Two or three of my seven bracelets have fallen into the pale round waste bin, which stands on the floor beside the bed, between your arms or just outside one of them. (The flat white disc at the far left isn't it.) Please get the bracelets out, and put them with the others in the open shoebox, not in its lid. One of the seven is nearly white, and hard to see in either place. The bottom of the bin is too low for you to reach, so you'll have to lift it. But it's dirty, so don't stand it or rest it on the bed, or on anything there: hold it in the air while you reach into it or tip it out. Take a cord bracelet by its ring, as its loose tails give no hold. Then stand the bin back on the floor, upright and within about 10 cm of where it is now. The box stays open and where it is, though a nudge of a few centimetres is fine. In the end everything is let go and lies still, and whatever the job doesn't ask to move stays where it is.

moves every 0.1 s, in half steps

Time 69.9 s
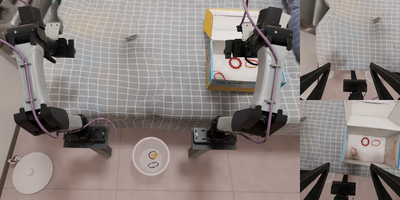C567 R587662372498588548600501503090 L410662371500589546600499501090

R491508495497500500464
R484514488493500499464
R465532473487500499480
R449544458481500496500
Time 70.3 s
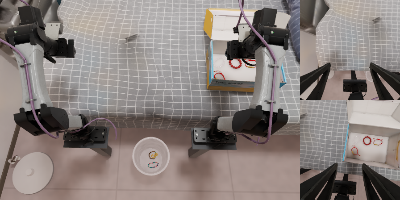C567 R583665371497590544600501505054 L410662371500589546600499501090

R450544454481500496500
R454542449483502495500
R457544446481504494500
R453552442479502494500
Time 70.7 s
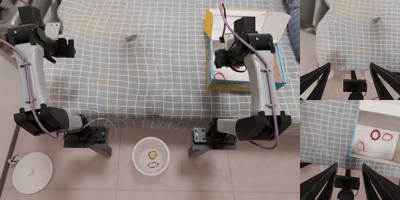C567 R573672365497593536599499510054 L410662371500589546600499501090

R453552439477502492500
R456554439478502491500
R457552441480500489500
R458552439481500488500
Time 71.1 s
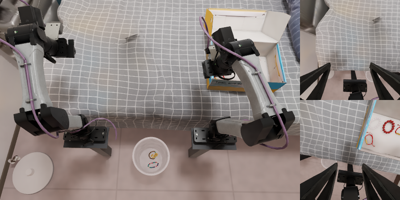C567 R563681357499597525599497516054 L410662371500589546600499501090

R460550440481500488500
R460550440483500486500
R461550442484500488500
R460552443485500486500
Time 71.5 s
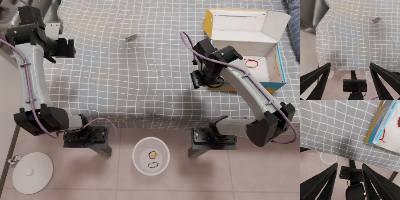C567 R554689348502599517597494523054 L410662371500589546600499501090

R461554447485500486500
R460554449487498485500
R462556450488498483500
R461554447491498483500
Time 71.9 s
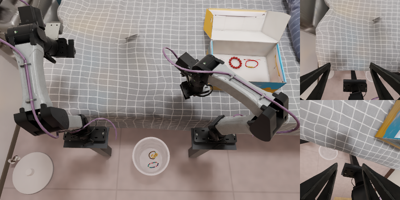C567 R545698340506599510595491530054 L410662371500589546600499501090

R463554449494498483500
R463552449495496482500
R463552452498496482500
R463552452501496482500
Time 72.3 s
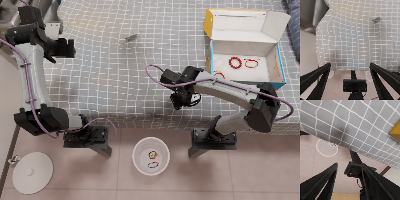C567 R537706331512599507592486538054 L410662371500589546600499501090

R463552452505496483500
R465552453505496483500
R466552454508496486500
R466554454509496487500
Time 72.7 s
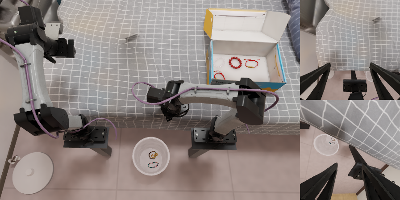C567 R528715322517598508588481544054 L410662371500589546600499501090

R467552456512494487500
R467554456514496488500
R466554457515496490500
R465552459515496492500
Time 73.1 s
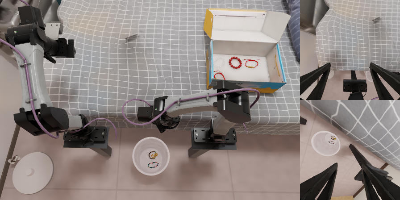C567 R522724313521597513584475549054 L410662371500589546600499501090

R461552460515498495500
R455550463516500498500
R451548465516500501500
R452552466516502501500
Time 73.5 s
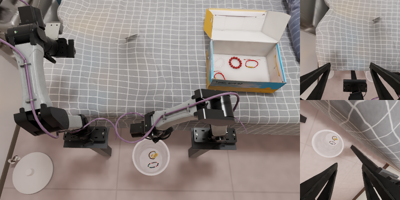C567 R514734305522596518582472551054 L410662371500589546600499501090

R455554466516504501500
R455556466516504501500
R455558469514506502500
R457558470513506504500
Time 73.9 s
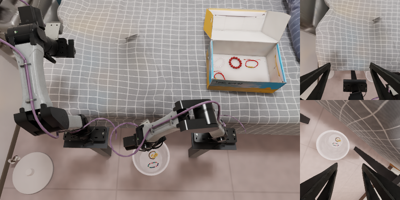C567 R506744298520596521582472549054 L410662371500589546600499501090

R457558473511508505500
R460562473510508504500
R460564473509510503500
R461566474509510503500
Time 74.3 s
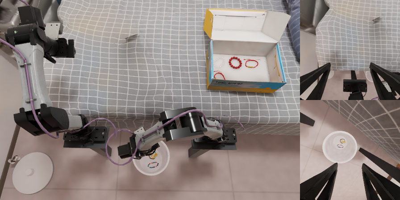C567 R498755293517596522585475546054 L410662371500589546600499501090

R462566473506512503500
R465568473503512503500
R467568471500512503500
R469572468496512502500
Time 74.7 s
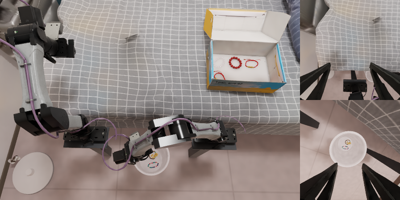C567 R490766288513597521588479542054 L410662371500589546600499501090

R471572467492512500500
R469574466492514500500
R471572467489514500500
R475566471487512499500
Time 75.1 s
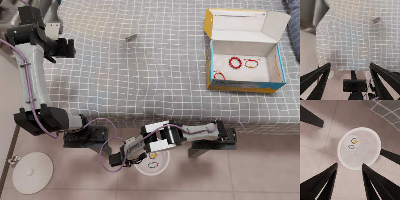C567 R482777283510598514591485538054 L410662371500589546600499501090

R484558474489510498500
R489548479490510496500
R500536489494508495500
R504530493496508493500
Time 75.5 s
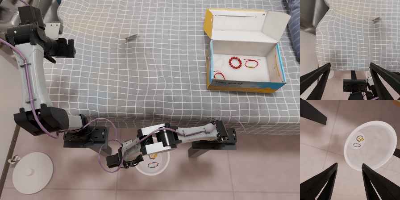C567 R477784280508599508593490535054 L410662371500589546600499501090

R507528496496506493500
R506528497496506493500
R510528498497506492500
R511526500497506492500
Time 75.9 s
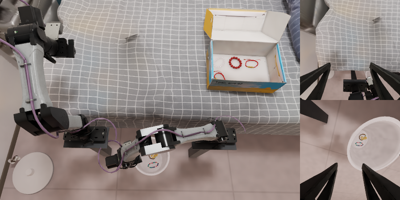C567 R475786278507600504594492534054 L410662371500589546600499501090

R513522501500504492500
R514522502500504492500
R511522502497504492500
R513522504498504490500
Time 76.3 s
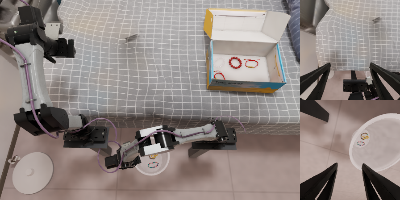C567 R474788277506600502594494534054 L410662371500589546600499501090

R516518507500504492500
R520516508501504490500
R523512511502504489500
R524512512502504489500
R524512512504504490500
R524512512504504490500
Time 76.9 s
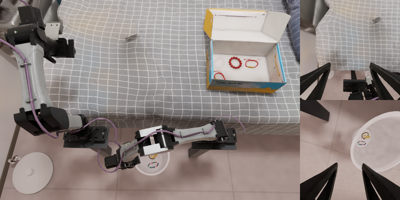C567 R473789276506600501594494533054 L410662371500589546600499501090

R523512511504504490500
R520508508503502491500
R513504507503500494500
R503498503
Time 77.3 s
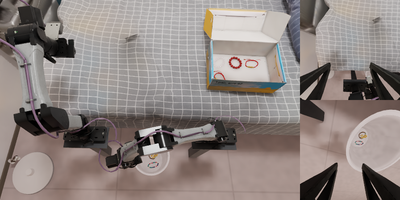C567 R476790277510599502594490532054 L410662371500589546600499501090

hold
hold
hold
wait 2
R496516499
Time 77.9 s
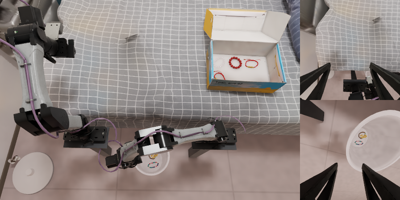C567 R476790277510599502594490532054 L410662371500589546600499501090

R491532497
R493562499
R500582500
R503586500
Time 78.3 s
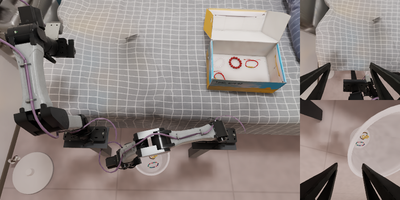C567 R476800277511599503594489532054 L410662371500589546600499501090

R503582500
R496568499
R490556499499498507500
R489548498499498507500
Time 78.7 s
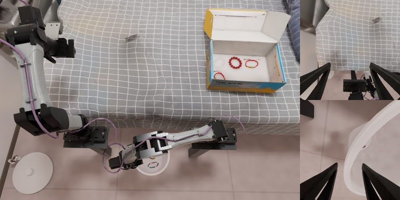C567 R477811278512599503594487532054 L410662371500589546600499501090

R489534498499498507500
R490528499
R493524499
R491524497
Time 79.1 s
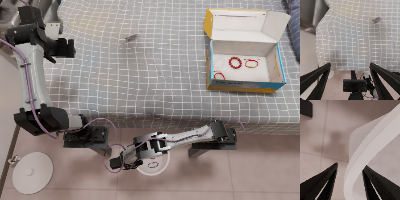C567 R477815278511599502594489532054 L410662371500589546600499501090

R493524499
R496522499
R497522500
R497522500
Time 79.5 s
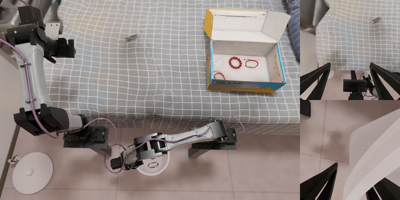C567 R477818278511599503594489532054 L410662371500589546600499501090

R496516499
R496510499
R499508499499500501460
R500508497499500501460
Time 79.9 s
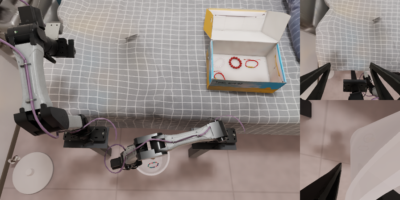C567 R477819278511599503594489532025 L410662371500589546600499501090

R501508499499500501464
R497506497497500503484
R493506493496500504490
R494506492494498503490
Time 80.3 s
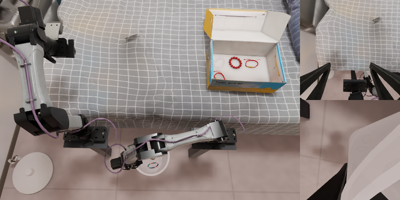C567 R477819279511599504594488531010 L410662371500589546600499501090

R494506492496498504490
R494506495
R496506496
R497506494
R498506496
R497506494
R497504494
R497504494
R498504496
R497504494
R497504494
R498504496
R497504494
R497504494
R507484498500500494490
R518464501501502487490
R530432503504504481490
R538402503505508477490
R541360500506512476490
R535320497509516476490
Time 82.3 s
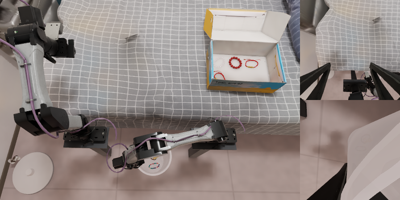C567 R482815279513599503594486530010 L410662371500589546600499501090

R523332499509516478490
R506358505511512483490
R509348505514512485490
R531324510516516482490
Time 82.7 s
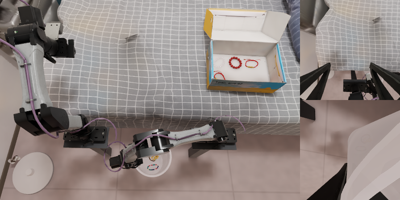C567 R479803277511599501596489526010 L410662371500589546600499501090

R546338513519514477490
R540362513518512475490
R539352514519512480490
R549326518521514481490
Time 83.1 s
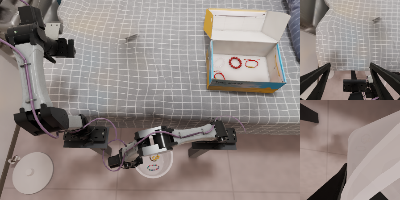C567 R480791277512599501597488521010 L410662371500589546600499501090

R552334521522512479490
R542356517519510480490
R542348520521512484490
R556326528522516482490
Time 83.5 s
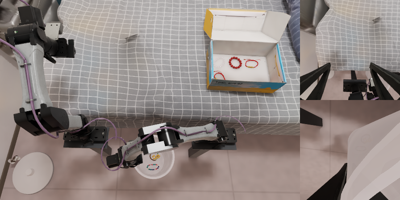C567 R480779278511599503598489516010 L410662371500589546600499501090

R562338528522514479490
R555360524521510478490
R555350527519512482490
R565330533521514484490
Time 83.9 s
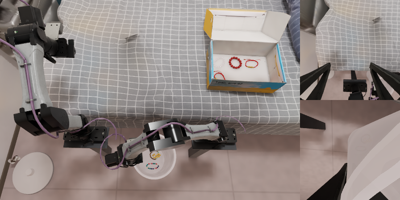C567 R480767278509599504599490511010 L410662371500589546600499501090

R569338532521512481490
R565358530519510480490
R565350533519512482490
R566380532519510482490
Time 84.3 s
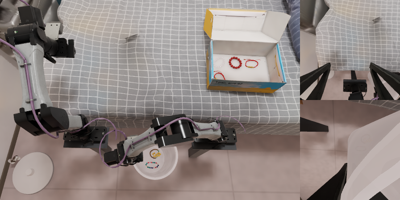C567 R481755279507600505600492506010 L410662371500589546600499501090

R573342539519514485490
R571356536518512484490
R568378533516510482490
R569360537515514487490
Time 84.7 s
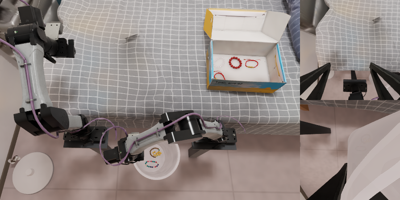C567 R481745280505600506600495503010 L410662371500589546600499501090

R571380536515512484490
R574340541515516490490
R571358536514514488490
R568382536515512487490
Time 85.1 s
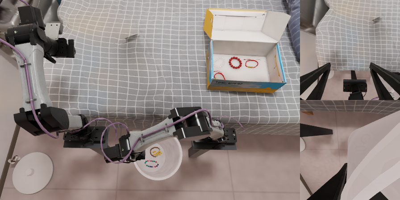C567 R482734280502600506600498499010 L410662371500589546600499501090

R566362540511516494490
R565334545508522500490
R562340542508520500490
R559364536508516497490
